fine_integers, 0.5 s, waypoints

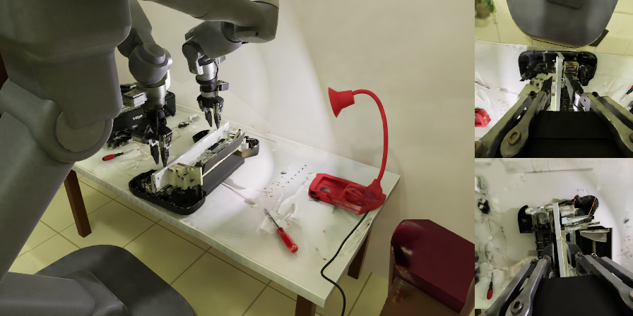R 502 93 129, 18 4 -98, 19 -98 0, 27. L 226 38 129, 0 0 -100, -19 98 0, 27. Camera -323 -752 716, 64 57 -52, 67 -74 0
50212,9346,12884,-30958,-2967,-2828,2700,22604,3795,12851,-2984,31236,-21,2706

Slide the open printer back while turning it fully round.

50157,9070,8382,-31035,-2764,-2696,1488,22215,4186,8254,-2797,31364,65,1470
